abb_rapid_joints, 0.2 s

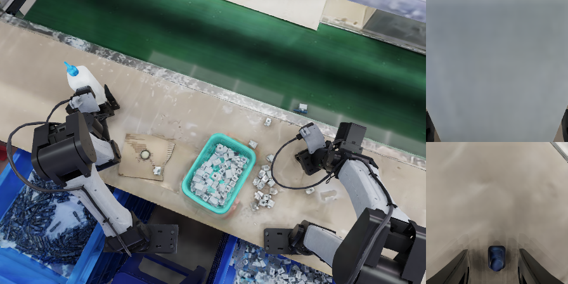R joints -18 80 34 -27 -19 -45, 259 -261 19, 36 21 -91, 48 -88 -2, 38. L joints 25 127 38 82 4 0, 442 423 55, 93 35 -12, 35 -93 0, 97. Camera 48 20 814, 30 1 -96, 2 -100 0
T_ROB_R: MoveAbsJ [-18.4,80.1,33.7,-26.6,-18.7,-44.6], vmax, fine, tool0;
T_ROB_R: g_MoveTo 37.7;
T_ROB_L: MoveAbsJ [25.4,127.3,37.9,82.3,4.4,0.5], vmax, fine, tool0;
T_ROB_L: g_MoveTo 97.1;

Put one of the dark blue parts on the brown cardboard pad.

T_ROB_R: MoveAbsJ [-18.2,80.7,33.2,-25.7,-17.7,-44.4], vmax, fine, tool0;
T_ROB_R: g_MoveTo 36.9;
T_ROB_L: MoveAbsJ [25.3,127.3,37.8,82.3,4.3,0.7], vmax, fine, tool0;
T_ROB_L: g_MoveTo 98.2;
